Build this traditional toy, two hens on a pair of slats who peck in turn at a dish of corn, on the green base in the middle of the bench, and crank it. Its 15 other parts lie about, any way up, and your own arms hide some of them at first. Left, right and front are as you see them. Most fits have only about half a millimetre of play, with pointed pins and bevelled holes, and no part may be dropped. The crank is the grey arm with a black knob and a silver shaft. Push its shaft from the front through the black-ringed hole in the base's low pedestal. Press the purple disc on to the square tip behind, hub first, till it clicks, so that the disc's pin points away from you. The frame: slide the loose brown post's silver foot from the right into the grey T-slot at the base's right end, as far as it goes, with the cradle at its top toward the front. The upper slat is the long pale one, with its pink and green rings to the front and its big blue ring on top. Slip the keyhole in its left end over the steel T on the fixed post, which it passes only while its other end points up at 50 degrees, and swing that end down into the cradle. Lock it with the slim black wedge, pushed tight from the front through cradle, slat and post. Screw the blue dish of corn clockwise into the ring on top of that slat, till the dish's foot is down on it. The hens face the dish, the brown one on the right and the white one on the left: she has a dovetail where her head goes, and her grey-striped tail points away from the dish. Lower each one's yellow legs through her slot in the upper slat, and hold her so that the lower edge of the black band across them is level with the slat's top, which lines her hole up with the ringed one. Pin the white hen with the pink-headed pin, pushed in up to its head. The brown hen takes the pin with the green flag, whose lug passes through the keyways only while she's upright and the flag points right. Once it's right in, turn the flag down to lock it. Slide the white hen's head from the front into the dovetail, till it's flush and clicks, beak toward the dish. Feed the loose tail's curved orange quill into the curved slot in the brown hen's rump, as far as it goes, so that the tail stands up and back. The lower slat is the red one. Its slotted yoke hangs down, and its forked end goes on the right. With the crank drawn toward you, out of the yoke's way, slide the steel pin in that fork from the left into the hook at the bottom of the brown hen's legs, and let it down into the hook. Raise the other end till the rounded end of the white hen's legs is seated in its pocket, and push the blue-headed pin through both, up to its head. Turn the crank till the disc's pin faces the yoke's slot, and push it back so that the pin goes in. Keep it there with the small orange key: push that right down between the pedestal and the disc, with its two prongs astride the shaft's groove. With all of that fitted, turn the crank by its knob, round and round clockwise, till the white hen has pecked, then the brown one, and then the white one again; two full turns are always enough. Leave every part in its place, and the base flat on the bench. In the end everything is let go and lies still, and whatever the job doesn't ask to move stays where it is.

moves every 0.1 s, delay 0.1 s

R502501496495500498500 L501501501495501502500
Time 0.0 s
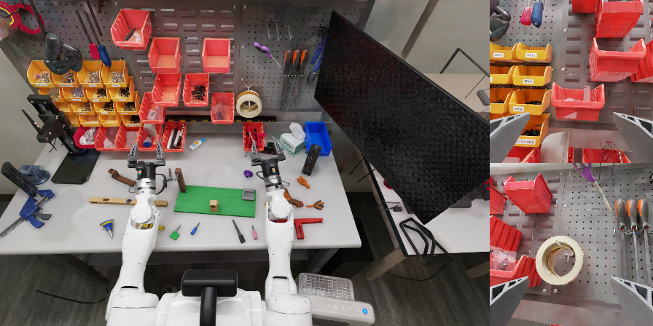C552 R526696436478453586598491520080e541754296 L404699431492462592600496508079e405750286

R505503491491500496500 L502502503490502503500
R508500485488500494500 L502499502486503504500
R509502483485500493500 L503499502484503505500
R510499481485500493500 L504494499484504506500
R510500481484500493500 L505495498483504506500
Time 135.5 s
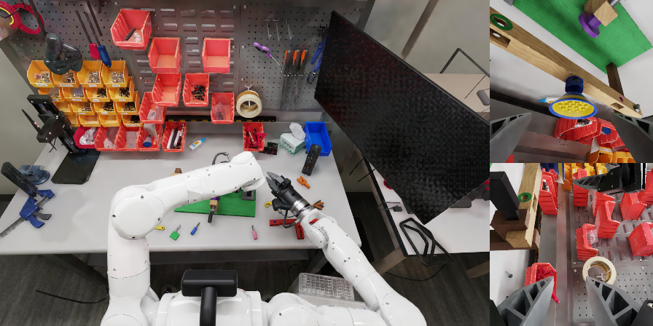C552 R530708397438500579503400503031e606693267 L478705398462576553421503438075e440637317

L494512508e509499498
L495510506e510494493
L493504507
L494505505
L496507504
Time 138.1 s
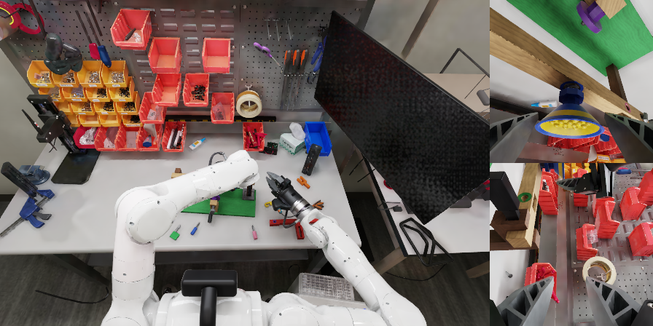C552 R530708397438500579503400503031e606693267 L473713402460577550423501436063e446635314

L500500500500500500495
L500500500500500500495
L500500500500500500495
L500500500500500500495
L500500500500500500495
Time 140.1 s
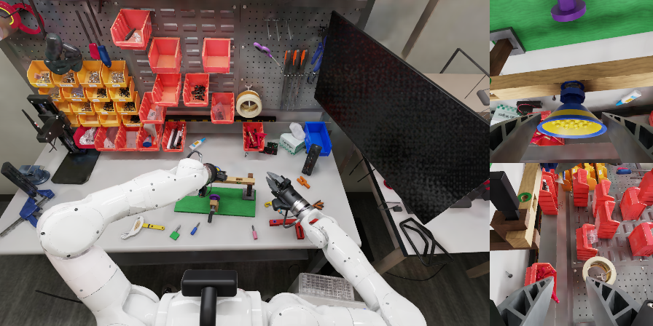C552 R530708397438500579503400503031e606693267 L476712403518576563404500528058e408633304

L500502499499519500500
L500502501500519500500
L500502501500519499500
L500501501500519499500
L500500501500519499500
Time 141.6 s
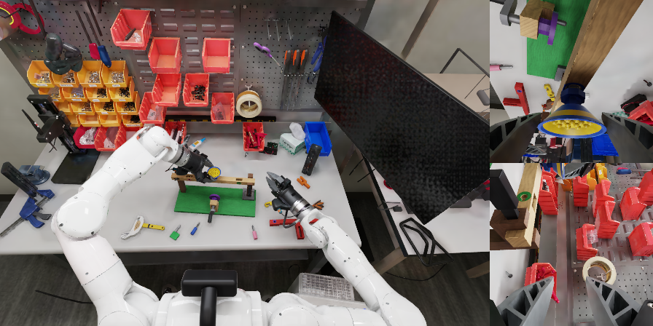C552 R530708397438500579503400503031e606693267 L478713400564576512481500598058e403649318

L500502503500519500500
L500501503501519500500
L500501503501510500500
L500501504
L500500502
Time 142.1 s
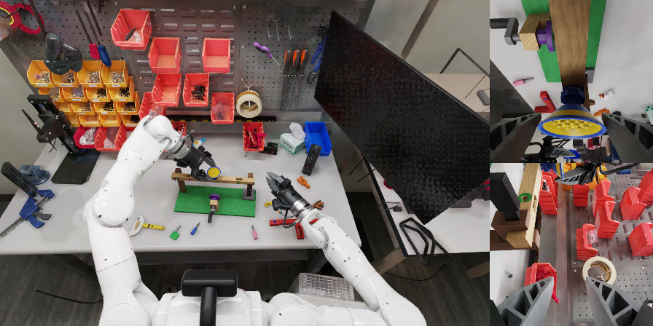C552 R530708397438500579503400503031e606693267 L478713400564576494509500600058e414656328

L500500502
L500500502
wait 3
L500501501500500500514
L500501501500500500510
L501500499500501500505
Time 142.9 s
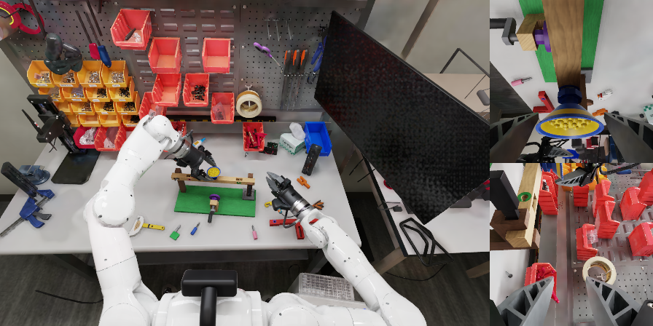C552 R530708397438500579503400503031e606693267 L478713401565576495508499600065e414656328

hold
hold
hold
L500500501499491500500
L500500502499483500500
L498499499500481500500
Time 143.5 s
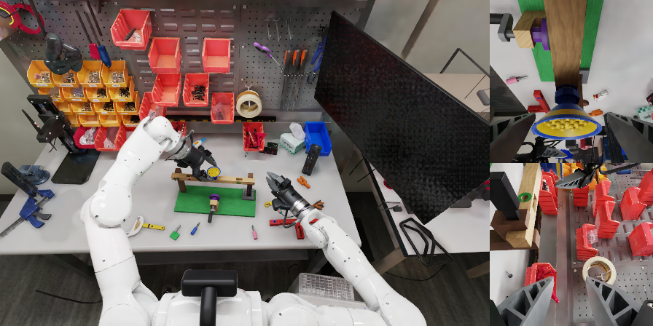C552 R530708397438500579503400503031e606693267 L478714402565576500500500600068e411655326

L499499497500481500500
L499499497499481500500
L499499497499481500500
L500499497500481500500
L500499497500481500500
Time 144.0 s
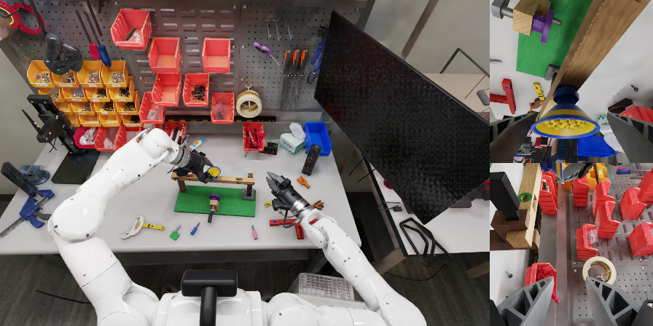C552 R530708397438500579503400503031e606693267 L477713403560576523463500593068e400648315

L500499497500481500500
L500499498500481500500
L501499497500481500500
L501499497500481500500
L500499497500482500500
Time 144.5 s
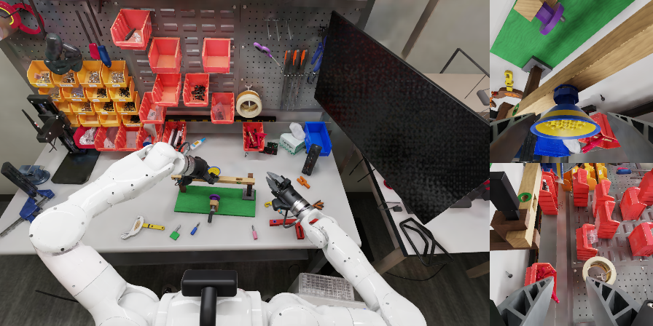C552 R530708397438500579503400503031e606693267 L477713403548576544432501573068e395645308

L499499498500482500500
L500499498500481501500
L500500498500481501500
L499501498500481501500
L497502499500481501500
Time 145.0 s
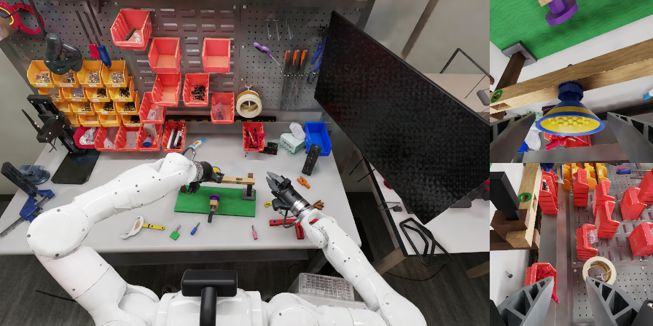C552 R530708397438500579503400503031e606693267 L476713404530576558411501545068e400639305

L498501499500481501500
L498500499500480500500
L499499498500481500500
L500500498500481501500e531487502
L500499500500480501500e534489503
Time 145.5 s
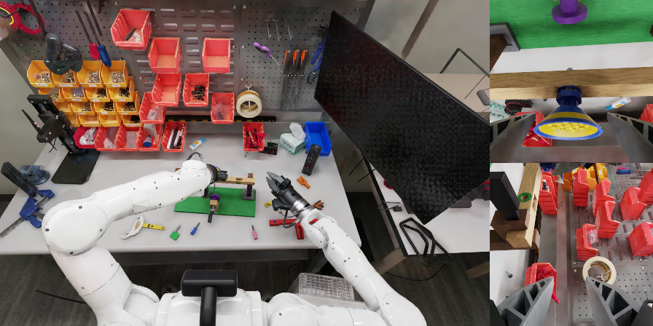C552 R530708397438500579503400503031e606693267 L475714403508577564401501510068e411633306

L499498501500480500500
L498497501500481500500
L499499500500481500500
L500500500500480500500
L500500500500480500500
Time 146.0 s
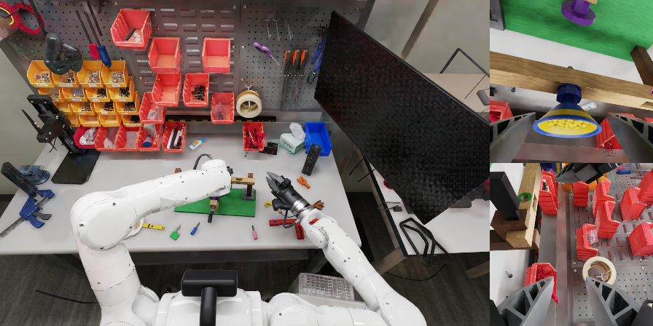C552 R530708397438500579503400503031e606693267 L474713403484577562403501474068e427631309

L500500500500480500500
L500500500500480500500
L501500500500481500500
L500500500500480499500
L499500501500488499500
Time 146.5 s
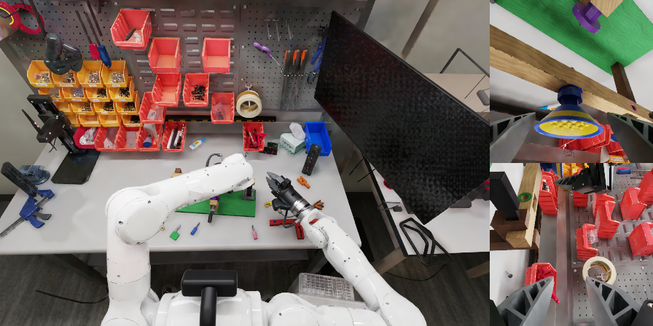C552 R530708397438500579503400503031e606693267 L473713402463577552419501442068e442634313

L499500502500497500500e509501499
Le505498497
L499498501
L499499500
hold
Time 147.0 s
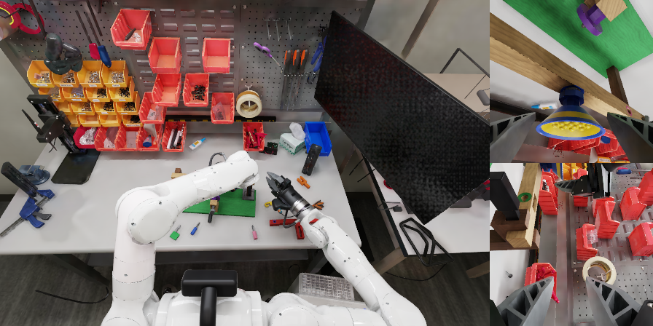C552 R530708397438500579503400503031e606693267 L474714402460577550423501437068e447635314

L499499500500499500495
L499500500500499500495
L499500500500500500495
L500500500500500500495
L500500500500500500495
L500500500500500500495
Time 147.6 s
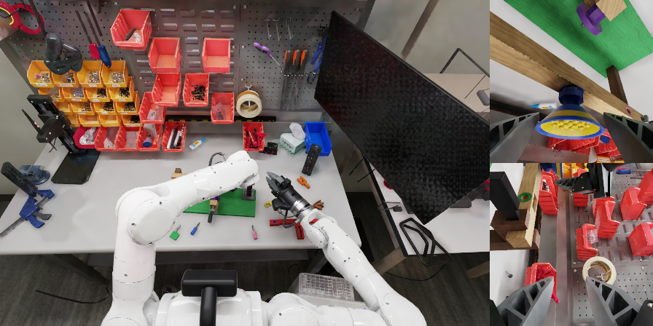C552 R530708397438500579503400503031e606693267 L473713402460577550423501436060e447635314

L500500500500500500495
L500500500500500500495
L500500500500500500495
L500500500500500500495
L500500501500508500508
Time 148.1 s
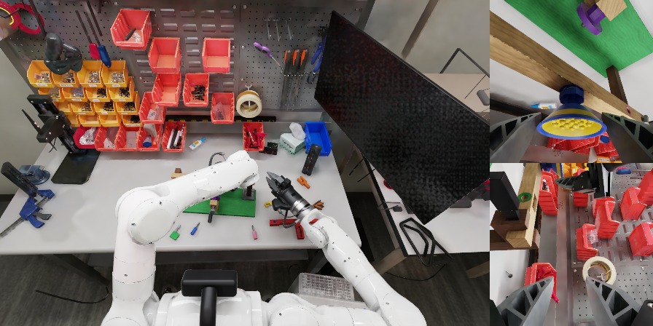C552 R530708397438500579503400503031e606693267 L473713402460577550423501436058e446634314

L501500501500517500500
L501500500500520500500
L501500499500520500500
L502500499500520500500
L501500499500520500500
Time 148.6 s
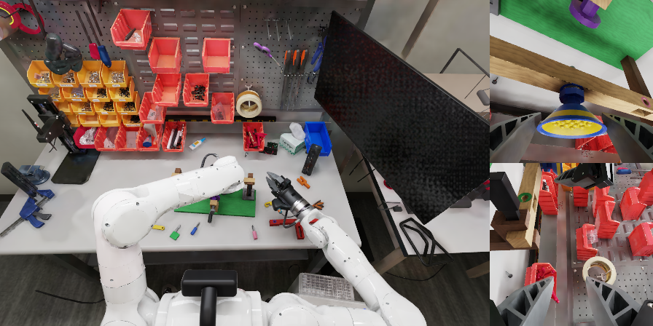C552 R530708397438500579503400503031e606693267 L474713403476577559408501462058e435631310

L501500499500520500500
L501500499500520500500
L501500499501520500500
L500500499501520500500
L500500499500520500500
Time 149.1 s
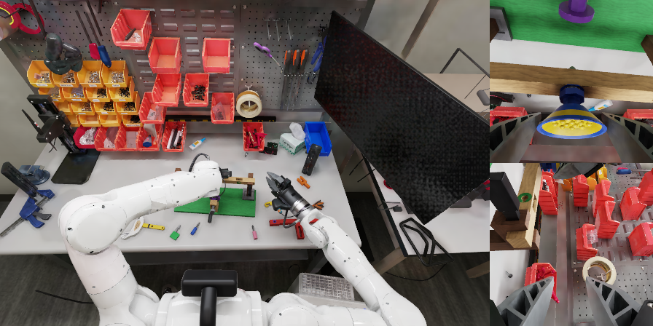C552 R530708397438500579503400503031e606693267 L475714403499576565400501498058e420630306

L500500500500519500500
L500500500500519500500
L500500500500519499500
L500500500500519499500
L500500500500519500500
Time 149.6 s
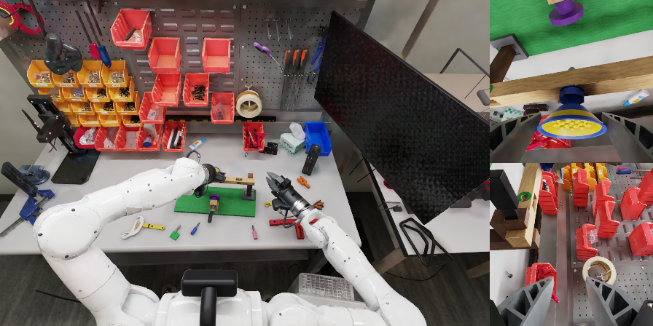C552 R530708397438500579503400503031e606693267 L476714403522576560406500535058e406634304

L500500501500519500500
L500500502500519499500
L500500502500519499500
L500499501500519499500
L500499501500519499500
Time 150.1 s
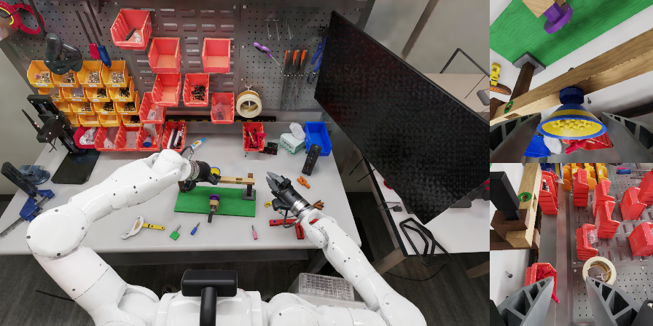C552 R530708397438500579503400503031e606693267 L477714402543577548425500566058e397641305

L500499501500519499500
L500499502500519500500
L500499502500519500500
L500499502501519500500
L500499502501519499500
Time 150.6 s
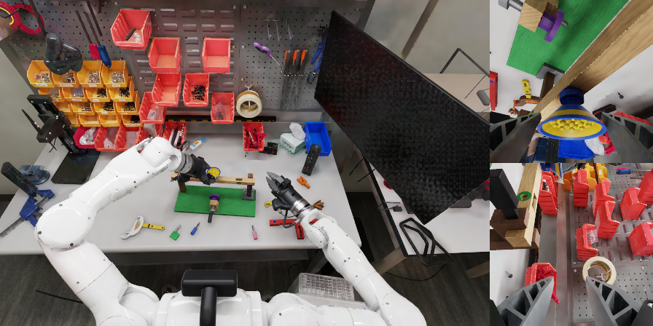C552 R530708397438500579503400503031e606693267 L478714401557577530454500589058e398645311

L500500502500519500500
L500500502500519500500
L500499502500519500500
L500499502500519500500
L500499502501519500500
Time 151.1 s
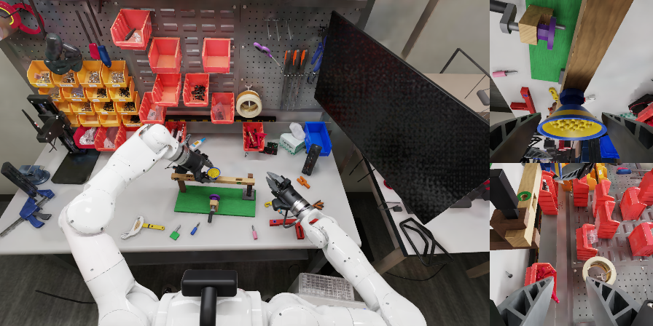C552 R530708397438500579503400503031e606693267 L478714400564577507488501599058e406650320

L500499503501519499500
L500499503500510499500
L501499504
L501499502
hold
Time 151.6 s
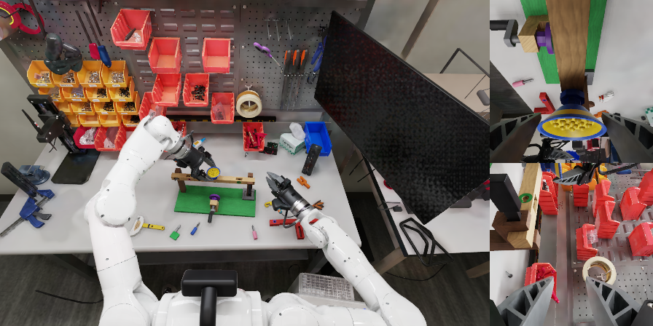C552 R530708397438500579503400503031e606693267 L478714400564577494508501600058e415656328

hold
hold
L501499501501500500514
L500500501501500500510
L500500499500501500505
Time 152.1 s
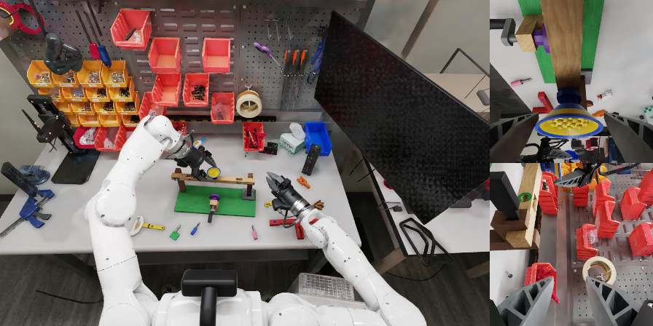C552 R530708397438500579503400503031e606693267 L478714401564576495508500600065e415656328

hold
hold
L500501499
L500501500500492500500
L500501500500484500500
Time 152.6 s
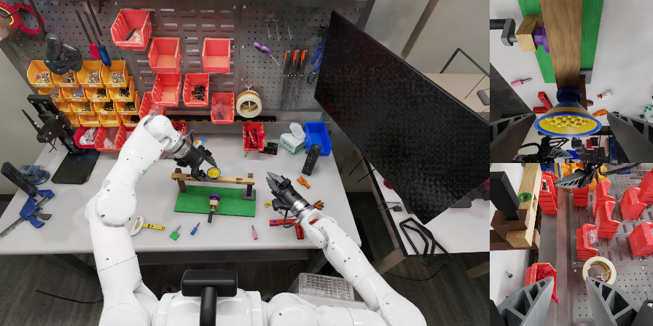C552 R530708397438500579503400503031e606693267 L478714401565576497506500600068e414656327

L498499498499481500500
L499499497499481500500
L499499498500481500500
L499499498500481500500
L499499498499481500500
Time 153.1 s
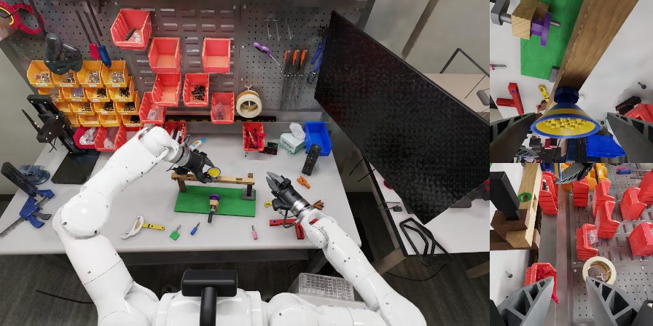C552 R530708397438500579503400503031e606693267 L478714403562576519471500596068e403647316

L499500498499481500500
L498499498500481500500e484497484
L499499498500481500500e486499486
L501498498500481499500
L501498498500481500500
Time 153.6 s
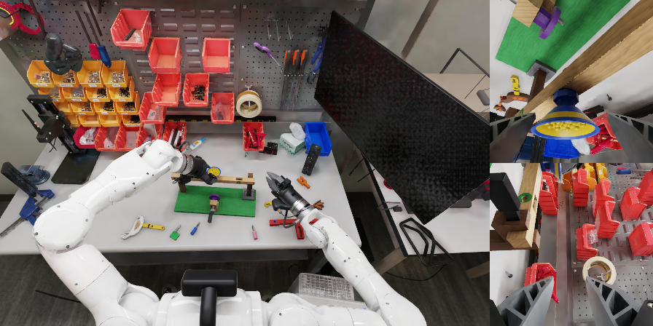C552 R530708397438500579503400503031e606693267 L477714403551576539439501579068e396644308

L500499498500490500495
L501499497500498500495
L500499500500500500494
L500499500500500500494
L500499501500500500494
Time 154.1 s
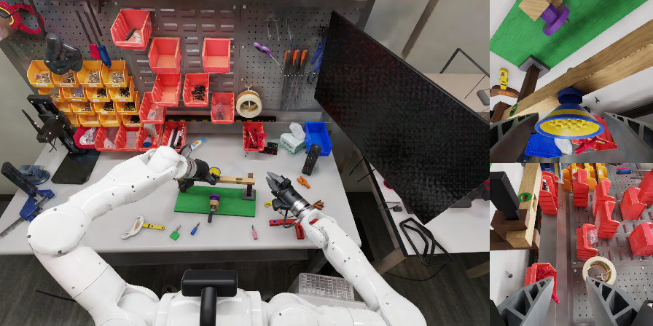C552 R530708397438500579503400503031e606693267 L477714402546577545429501571061e396643306

L499499501500500500494
L499499501500500500494
L499499501500500500495
L500499501501500500495
L500499500501508500507
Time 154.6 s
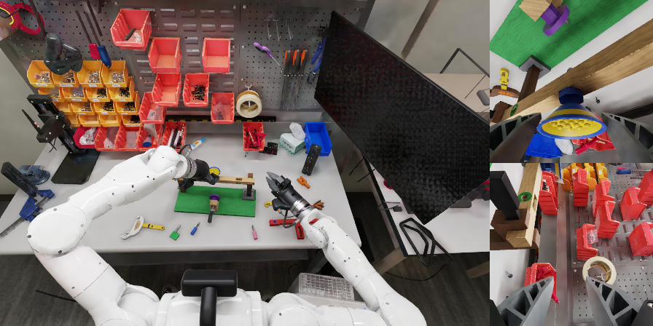C552 R530708397438500579503400503031e606693267 L477714402546577545429501571058e396643307

L501500499500516500500
L500499501500518499500
L501499501500519499500
L501500501500519499500
L500500501500519500500
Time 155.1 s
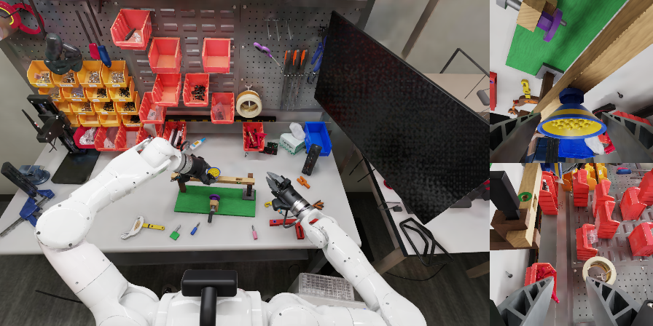C552 R530708397438500579503400503031e606693267 L478714401557576530454500589058e397646311

L500500501500519500500
L500500502500519500500
L499501502500519500500
L499501502500519500500
L499502502500518500500
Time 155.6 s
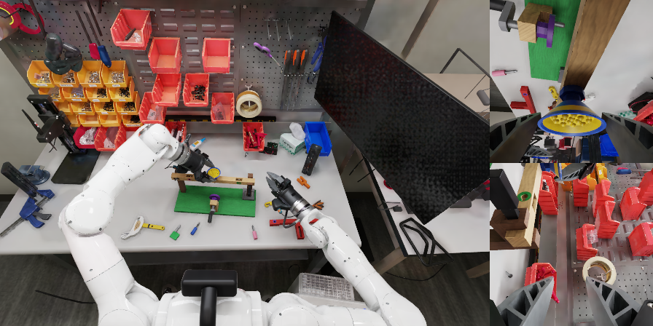C552 R530708397438500579503400503031e606693267 L478713400564576507489500599058e405651320

L499502502500518500500
L499502503500511500500
L499502504
L499502502
L499502502
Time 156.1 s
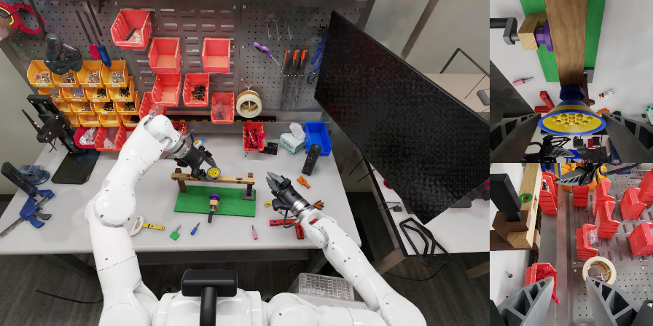C552 R530708397438500579503400503031e606693267 L478713400565576494509500600058e414657328

L499502501
L499502501
L499502501
L499502501
L499502501
L499502501
L499502501
L499502501
L499502501
L499502501500499501514
L499502501500499501510
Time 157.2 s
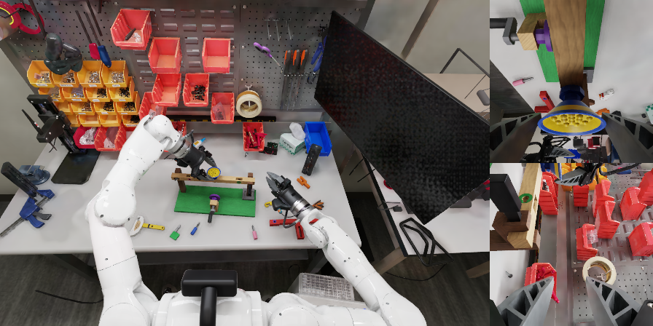C552 R530708397438500579503400503031e606693267 L478714401565576494509500600060e414657328

L500501499500500500505
L501499498
L501498498
L501498499
L501499500500492500500
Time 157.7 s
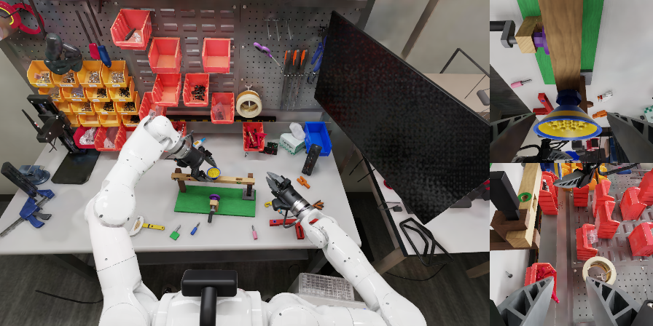C552 R530708397438500579503400503031e606693267 L478714401564577495508499600068e413656327

L500500502499483500500
L499500499499481500500
L500500498500481500500
L500499498501481500500
L500499498500481500500
